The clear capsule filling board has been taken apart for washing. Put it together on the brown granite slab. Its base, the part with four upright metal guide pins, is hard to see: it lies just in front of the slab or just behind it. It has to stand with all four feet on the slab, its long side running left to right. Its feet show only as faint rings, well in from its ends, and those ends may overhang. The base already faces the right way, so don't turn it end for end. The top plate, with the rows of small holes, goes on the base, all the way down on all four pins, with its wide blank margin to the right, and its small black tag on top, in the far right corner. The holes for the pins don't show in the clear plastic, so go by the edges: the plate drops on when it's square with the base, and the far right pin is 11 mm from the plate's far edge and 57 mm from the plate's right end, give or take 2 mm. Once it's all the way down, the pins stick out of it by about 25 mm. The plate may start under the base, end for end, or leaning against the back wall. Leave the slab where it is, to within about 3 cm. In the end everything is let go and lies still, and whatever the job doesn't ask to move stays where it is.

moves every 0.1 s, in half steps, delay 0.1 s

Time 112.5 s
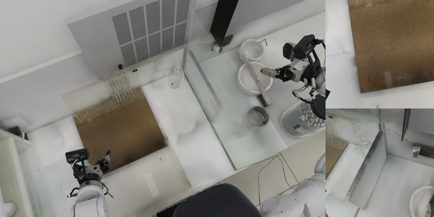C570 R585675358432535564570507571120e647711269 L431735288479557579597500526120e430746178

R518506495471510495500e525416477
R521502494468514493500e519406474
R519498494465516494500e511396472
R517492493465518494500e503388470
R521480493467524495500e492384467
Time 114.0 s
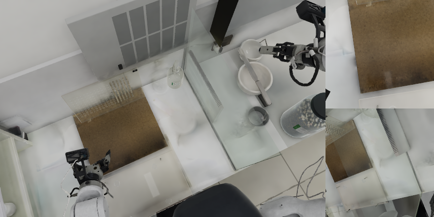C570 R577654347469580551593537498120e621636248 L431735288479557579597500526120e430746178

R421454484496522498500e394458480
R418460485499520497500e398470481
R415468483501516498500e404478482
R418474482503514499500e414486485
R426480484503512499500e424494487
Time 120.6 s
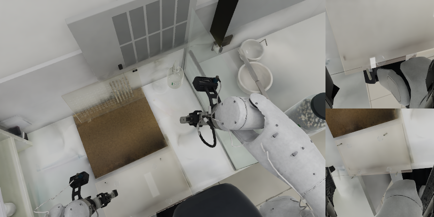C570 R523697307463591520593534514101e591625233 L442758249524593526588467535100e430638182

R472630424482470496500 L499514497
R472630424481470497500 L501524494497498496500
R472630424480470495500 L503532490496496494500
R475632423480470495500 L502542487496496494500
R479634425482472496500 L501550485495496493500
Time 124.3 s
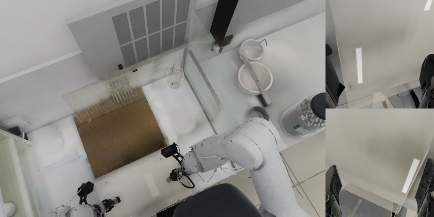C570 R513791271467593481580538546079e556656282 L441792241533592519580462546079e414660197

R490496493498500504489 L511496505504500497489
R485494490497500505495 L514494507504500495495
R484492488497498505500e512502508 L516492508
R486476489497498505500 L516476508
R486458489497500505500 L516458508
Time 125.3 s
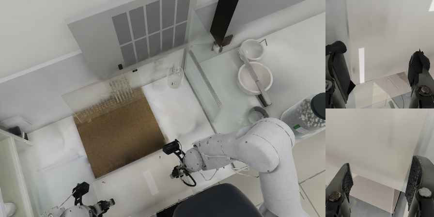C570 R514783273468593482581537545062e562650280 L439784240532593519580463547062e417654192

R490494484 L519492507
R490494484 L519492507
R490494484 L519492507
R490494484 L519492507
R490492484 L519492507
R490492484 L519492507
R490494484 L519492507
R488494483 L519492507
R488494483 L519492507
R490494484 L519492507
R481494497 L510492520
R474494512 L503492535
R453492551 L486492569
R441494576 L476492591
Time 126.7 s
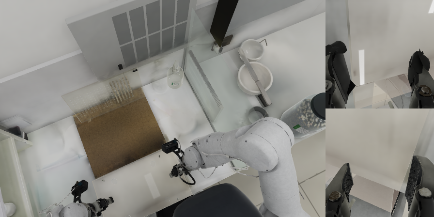C570 R512783275469593480581537546062e561651281 L437784243532593518580463548062e417655195

R429494595 L463492611
R427494600 L460492618
R425494604 L458494622
R426496602 L459494620
R426498602 L459494620
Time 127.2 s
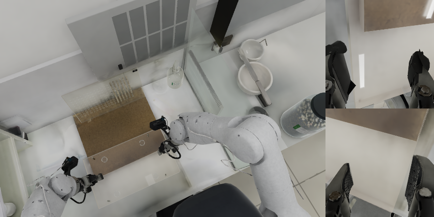C570 R498783301468593480581537545062e558661286 L424784268533593518580463547062e417664209

R426498602 L458494622
R433498592 L463498613
R437500583 L467500604
R460512554 L476510566
R481522531 L482522533499498502514
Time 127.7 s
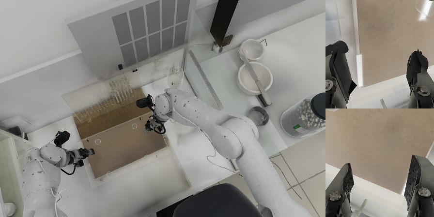C570 R483782325466592480580539546060e551679291 L413783294534592520579460546059e422678225

R491520509 L495520511
R495514502 L501518503499500502495
R498514495 L503508499500500500488
R499514493 L502502501500500500492
R499514493 L505500503
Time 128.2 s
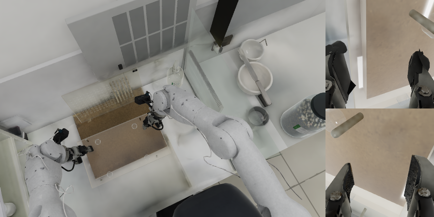C570 R482784328466592480580539546060e550685292 L411786297533592520580461547061e423684228

R499514493 L507500504
R499514493 L506500505
R499514493 L505500504
R499514493 L505500503
R499514493 L507500504
R499514493 L505500503
R499514493 L505500503
R499514493 L505500503
R499514493 L505500503
R499514493 L505500503
R499500493501500498540 L505486503500502500539
R499488493501500498540 L505474503500502500539
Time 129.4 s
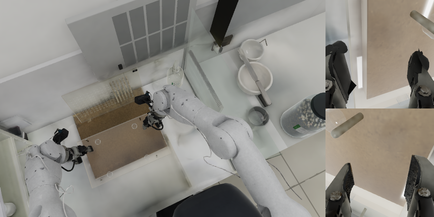C570 R481784328466592480580540546066e550685292 L411786297534592520579461547067e423683228

R509482487499500497528 L504468495500500500526
R511476481498498499509 L503472484500500500508
R519486465 L510486465
R529498450 L522498451
R527504449 L523502453
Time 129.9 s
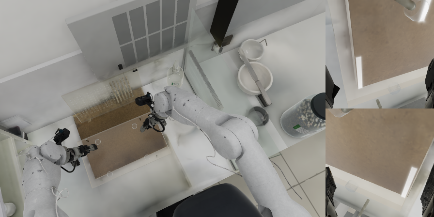C570 R484780324466592481580539546100e551678291 L415781294534591521579460545099e422676225

R522502460 L516502463
R511500477 L504502478
R504500487 L495502487
R501500494 L492500494
R501502494 L492500494
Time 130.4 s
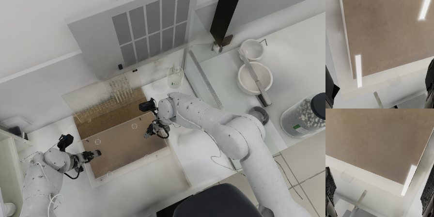C570 R487780318467592480580539546100e553672290 L419781289535591521579459545099e421671221

R500502496 L492502494
L493502492
L495502496
hold
hold
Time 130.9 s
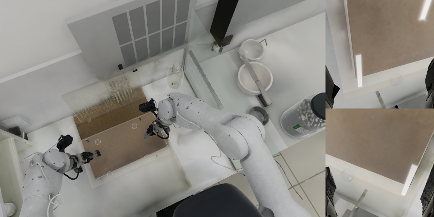C570 R487781318467592480580539546100e553672290 L418781288534592520579460546099e420672221

hold
R501514498 L498514499
R501526498 L498526499
R503530499 L503528499
R500524504 L504524502
R496510509 L503512504
R496502507 L505502504
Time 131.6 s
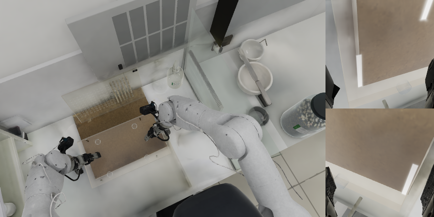C570 R488786316467592479580539546100e553675291 L417786287534592520579461547099e420675222

R497498510 L504498506
R498498508 L504498506
R498498508 L504498506
R498498508 L505498504
R499498506 L504500502
hold
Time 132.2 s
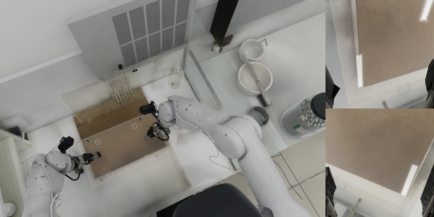C570 R488786317467592479580539546100e553675291 L417786288534592520579460546099e420675222

hold
hold
R499500502500502500460 L502500501500500500460
R499500502500502500460 L502500501500500500460
R500500500500500500472 L500500500500500500472
R488496492498498504490 L512496508502500496489
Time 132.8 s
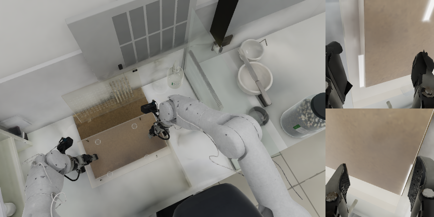C570 R490787319468593481581537545066e553675291 L416787287532593519580463547067e420675222

R485494490 L515494510502500496495
R483494489 L517494511
R480484495 L514484516
R478476500498498504507 L510474520
R464478518 L497476543
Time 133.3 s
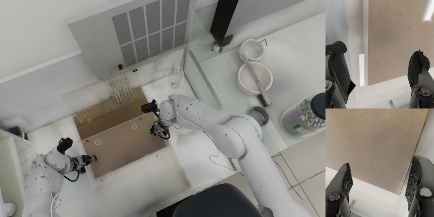C570 R490786319469593480581537546062e553676291 L415787286532593518580463547062e421676223

R452486534 L484484561505500498500
R455498534499498506500 L487496558506500496500
R462506524 L494504548506500496500
R474508507 L504504533
R480506495 L512502521
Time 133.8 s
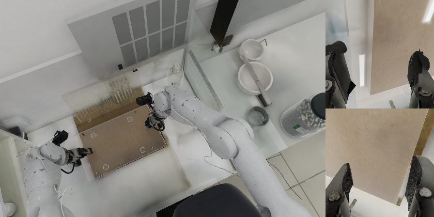C570 R484786328468593481581537546062e550685292 L410787294532593519580463548062e422682227

R485500490 L516496517
R485498490 L516496517
R485498490 L516496517
R485498490 L517496515
R485498490 L517494515
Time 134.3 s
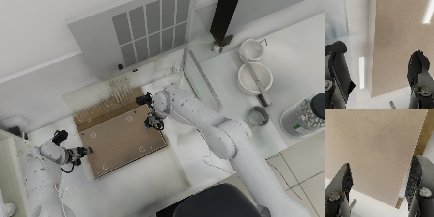C570 R483787328468593480581537546062e550687292 L409787295532593519580463548061e423684228

R485498490 L517494515
R485498490 L517496515
R485498490 L517496515
R485498490 L517494515
R485498490 L517494515
R485498490 L517496515
R485498490 L517496515
R485498490 L517494515
R485498490498498504538 L517494515504500495539
R485498490498498504538 L517494515504500495539
R495498493500500500525 L509498509501500498525
R502498501500500500507 L500500500500500500507
R504484497 L498484499
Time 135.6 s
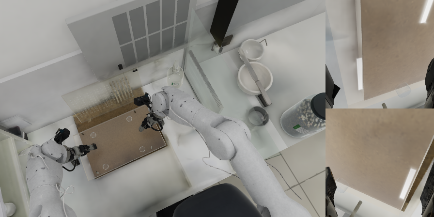C570 R481786328467592480579539547099e549686292 L412787297534592520579460547099e423683228

R504470497 L498466499
R502436501502502501500 L495434502
R501412503506502501500 L495412502503498504500
R497414516515500505500 L492414516516498508500
R493428523523500511500 L494428522523500511500
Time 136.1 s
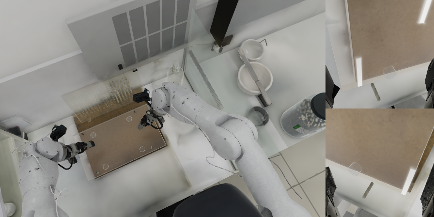C570 R480773328465592483579538548100e551676290 L412773299532592524580460545099e423674225

R494456530533500514500 L497454530532500516500
R491474536542500518500 L498472541542500518500
R493490537546498520500 L502488541546500520500
R492496539548498519500e510472489 L501492543548500521500e499482484
R492498539548500519500e505486494 L504494542548500521500
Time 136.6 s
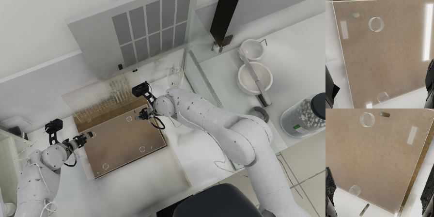C570 R476763339449584517573531561100e554663285 L411763311517580557587460530099e421663217

R490498535548500521500 L500498540548500521500
R491500538548500521500 L504498542548502521500
R491504538548500519500 L500502540546500520500
R493508537547500518500 L499504544546498520500
R491510536547498518500e487556522 L504504546547500523500
